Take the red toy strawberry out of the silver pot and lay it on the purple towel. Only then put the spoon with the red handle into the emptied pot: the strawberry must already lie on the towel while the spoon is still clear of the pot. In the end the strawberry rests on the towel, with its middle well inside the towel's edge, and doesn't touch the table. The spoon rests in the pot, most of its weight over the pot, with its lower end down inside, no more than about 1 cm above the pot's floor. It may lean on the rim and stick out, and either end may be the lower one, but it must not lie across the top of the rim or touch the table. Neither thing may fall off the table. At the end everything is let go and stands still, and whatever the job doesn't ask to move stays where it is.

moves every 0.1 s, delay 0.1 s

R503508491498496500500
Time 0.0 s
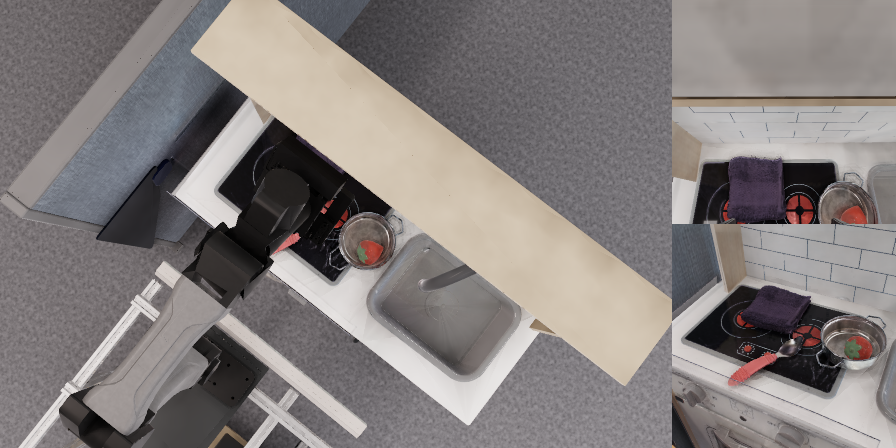C586 R488761281544568558579502438074

R505516482496493500500
R508526473493488501500
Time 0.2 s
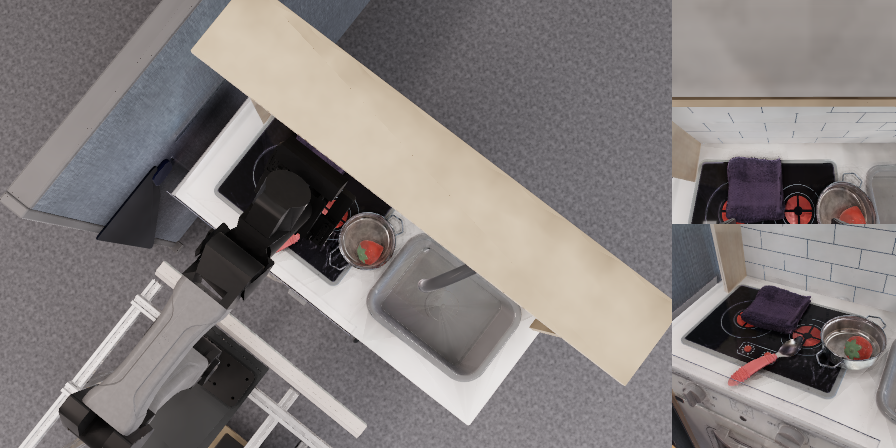C586 R489760280545568558579501438074

R505539468489483502500
R501541474489483504500
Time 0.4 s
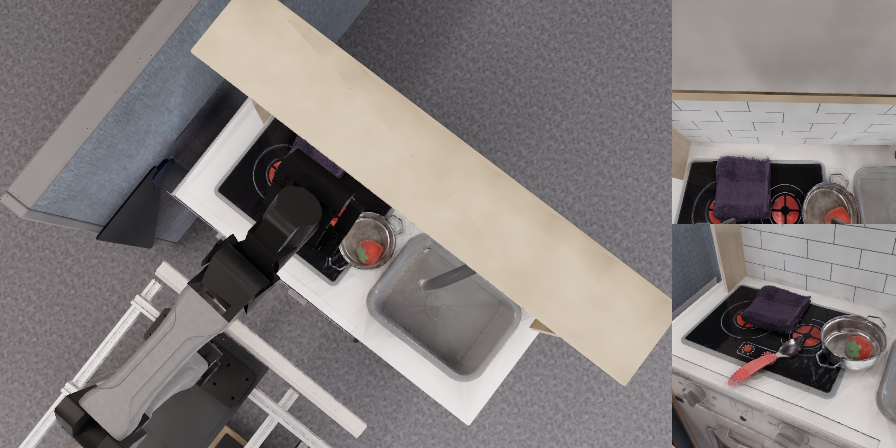C586 R493761276544568559580499441074

R500544476488480505500
R501545476488478505500
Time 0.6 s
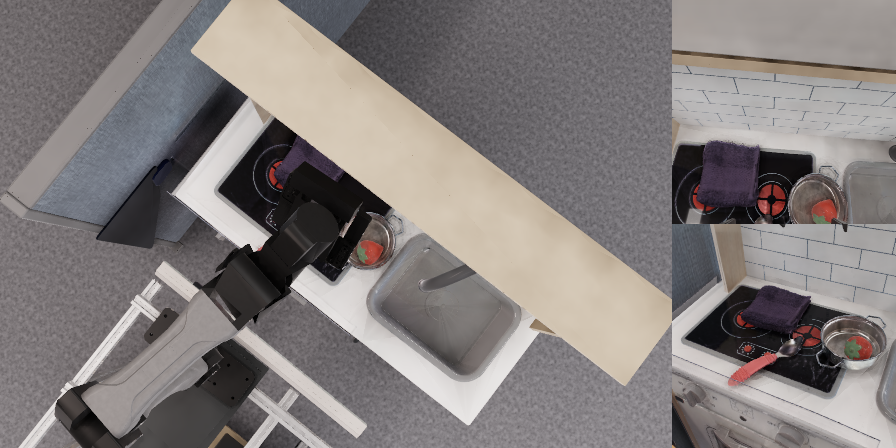C586 R495765272541570558584496446074

R499544480489482506500
R500546481488480506491
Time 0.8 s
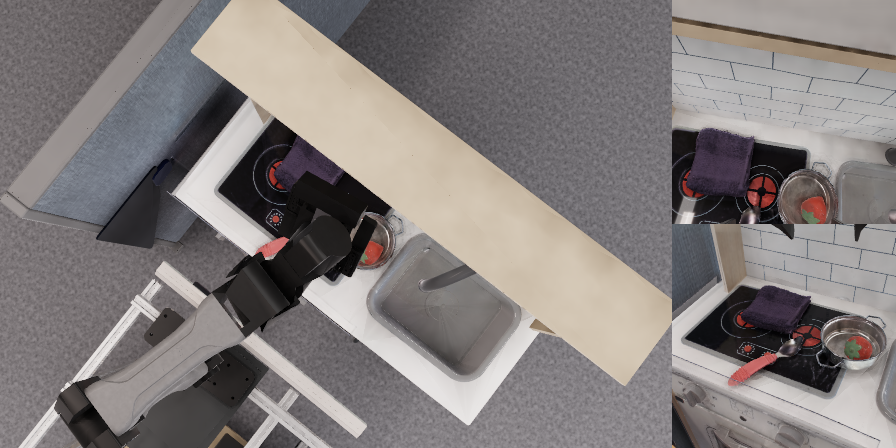C586 R497769267536573558589493454074

R502544480488478506491
R508543479487477505500
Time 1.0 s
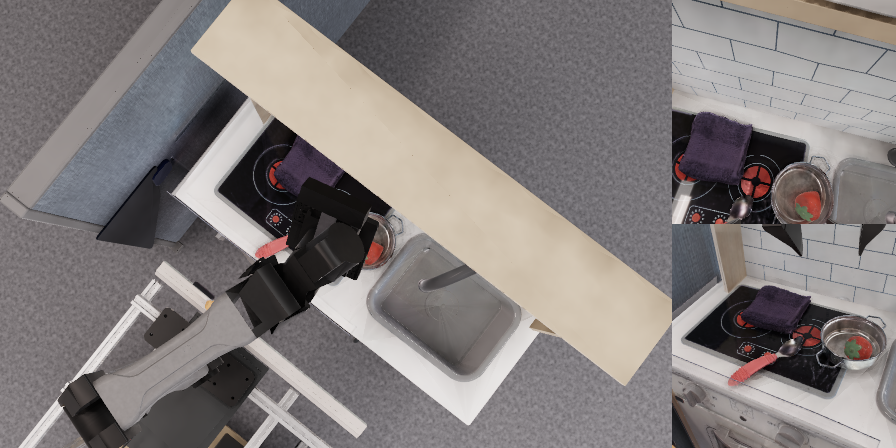C586 R498772265532575558591492460065

R511539482487475503500
R513536486489475502500
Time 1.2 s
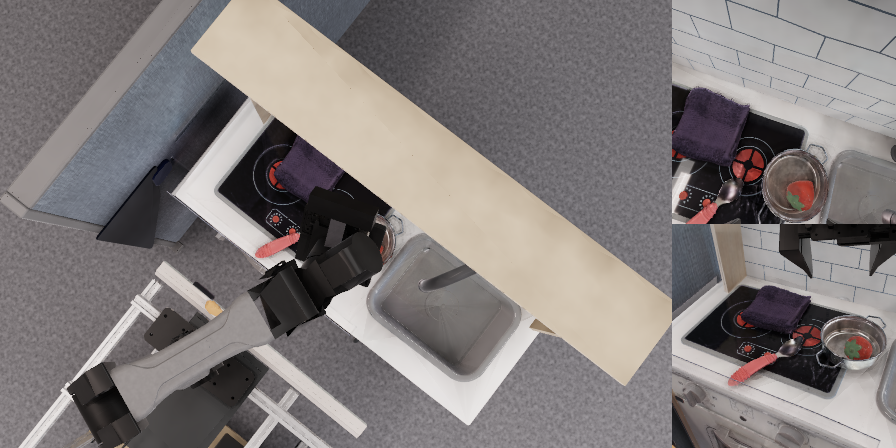C586 R500778262525580555595492469066

R516531489492478501500
R516526491494481500500
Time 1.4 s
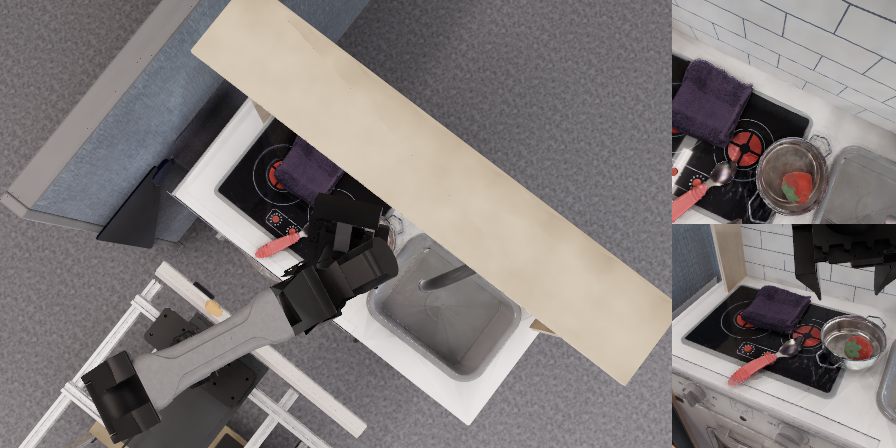C586 R503783259518583552597491479065

R509519495496486500500
R505518499496488501500
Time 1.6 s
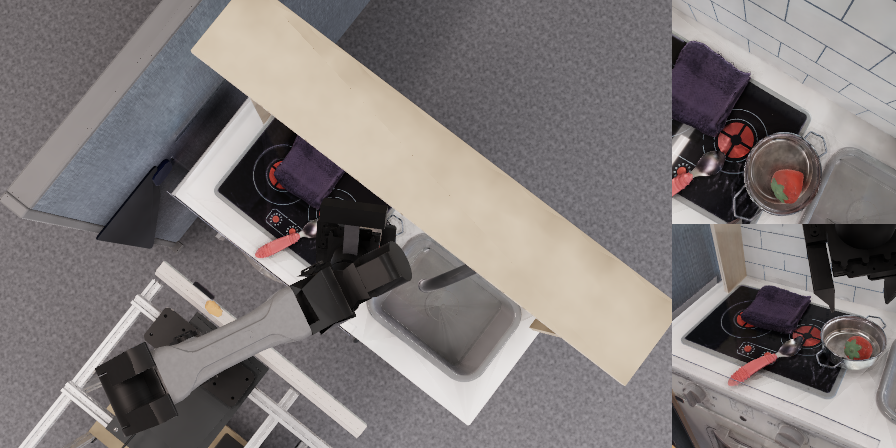C586 R506786258515585551599490487065

R503519501496490502500
R502521501496491503500
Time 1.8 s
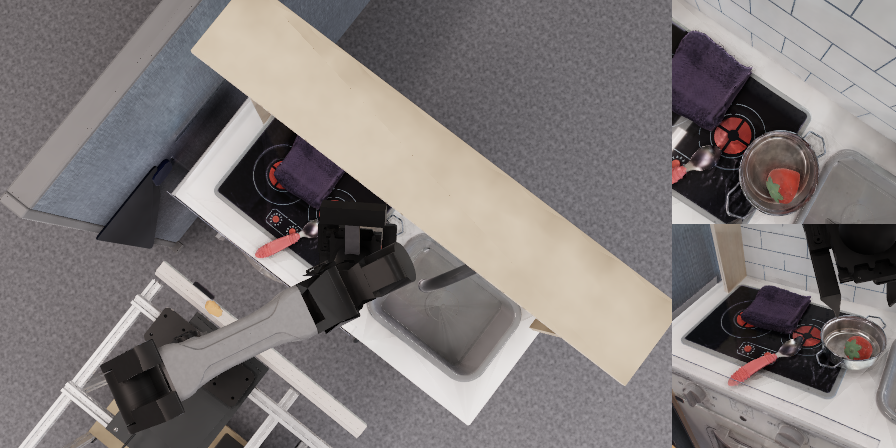C586 R507787257514585550599489493065

R501521501497492503500
R501518502497493502500
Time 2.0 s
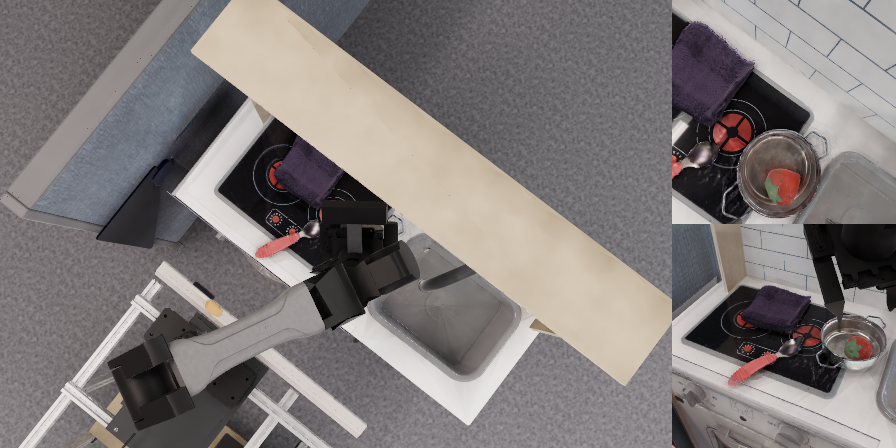C586 R507790257511586549599489496065

R502517502497494502500
R501518502497494503500
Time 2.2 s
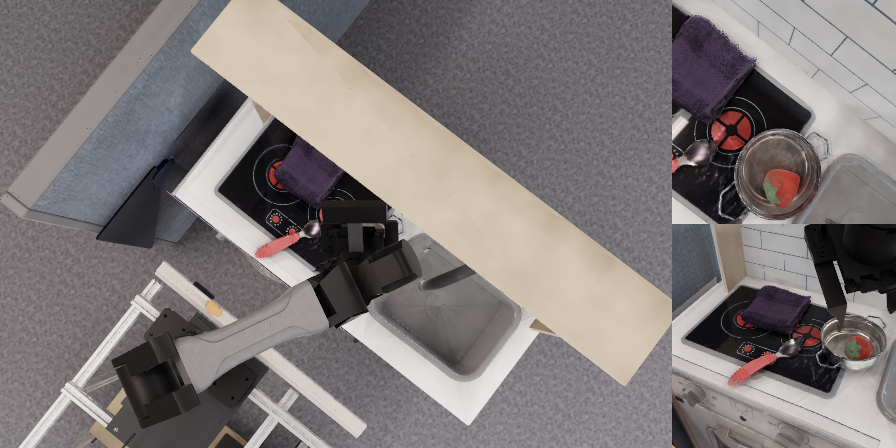C586 R508791258510587549599489499065

R502518501497494502500
R502515501497495502500
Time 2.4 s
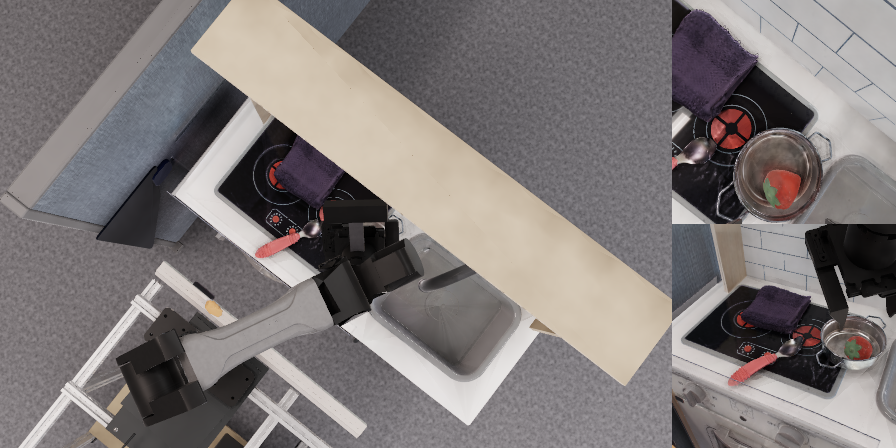C586 R508793258509587548599490501065

R500512501498496502500
R499510500498497502500
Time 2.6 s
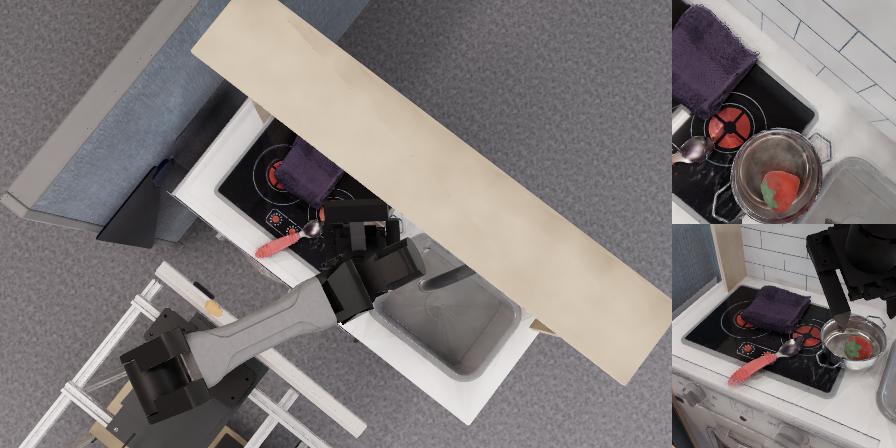C586 R509794258508588548599489503065

R499509500498498502500
R499509500498498502500
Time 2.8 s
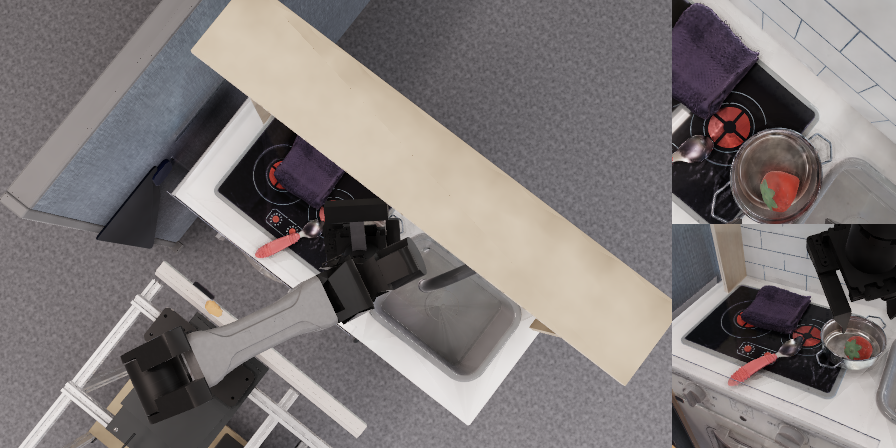C586 R509794258508588547599489503065

R499509500498498502500
R498508500
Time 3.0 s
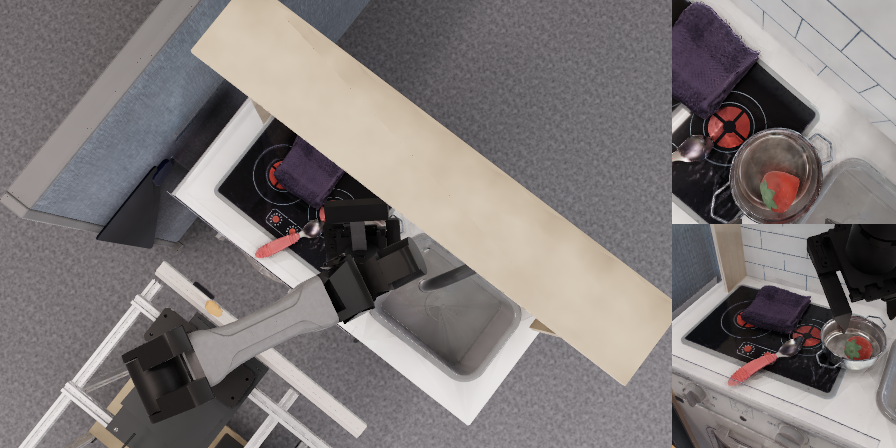C586 R509794258507588547599490504065

R499505500
R499503500
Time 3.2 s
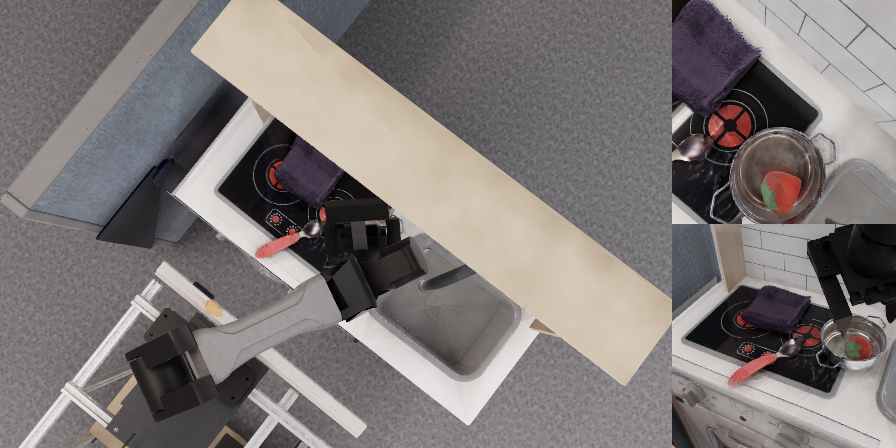C586 R509795258506588547599491505065

R499502500
hold
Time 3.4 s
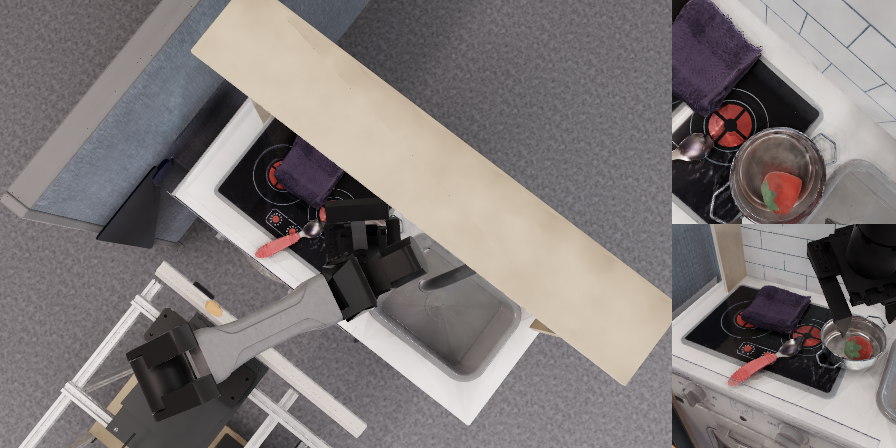C586 R509796258506588546599491505065

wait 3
R497514501500501502489
R494525502499501503489
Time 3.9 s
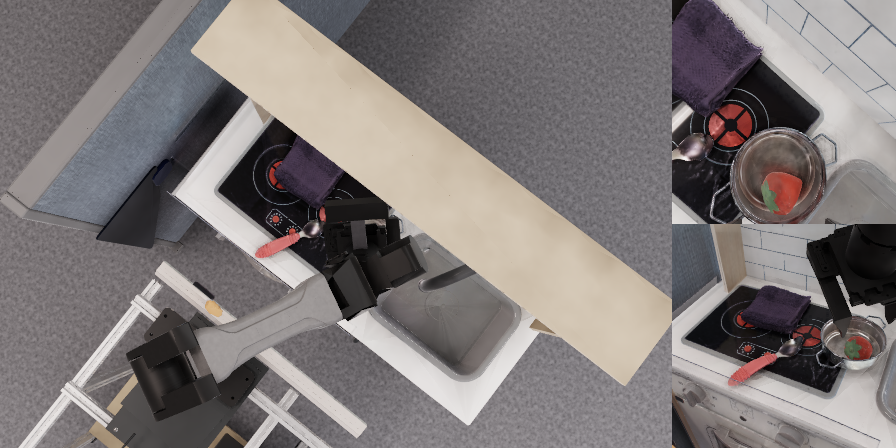C586 R509796258506588546599490505061

R491526500499501504500
R485530498497501507500
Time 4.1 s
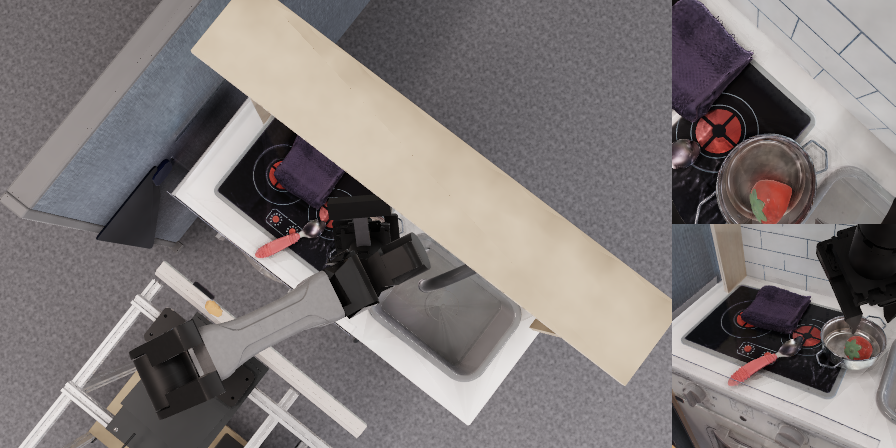C586 R511798260508588547599488506052

R488529499498502505500
R490523499499502504500
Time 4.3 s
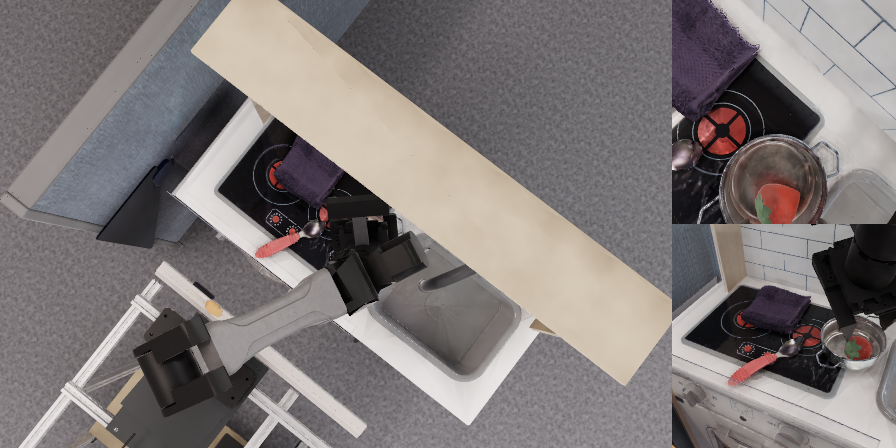C586 R510801260507588547599489507053

R488523497498502505500
R489522498498502505500
